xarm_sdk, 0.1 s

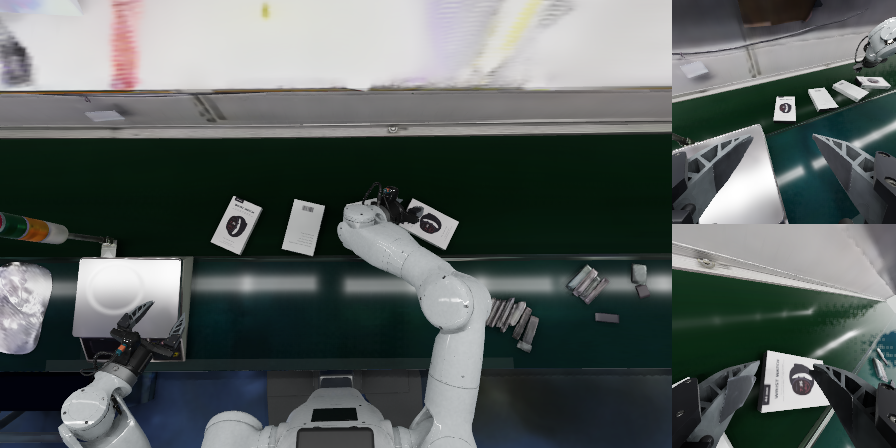R 552 -217 95, 38 -65 -66, -43 -76 49, 68. L 257 415 247, 75 -28 -60, -36 -93 -2, 79. Camera 301 -5 1221, 17 0 -98, 0 -100 0
right.set_servo_cartesian([552.4, -217.2, 95.1, 143.2, -34.3, -6.6])
right.set_gripper_position(729)
left.set_servo_cartesian([256.6, 414.8, 246.9, -178.0, -53.5, -22.9])
left.set_gripper_position(850)

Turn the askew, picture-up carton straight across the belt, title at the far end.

right.set_servo_cartesian([550.6, -226.0, 99.3, 144.7, -32.0, -4.9])
right.set_gripper_position(297)
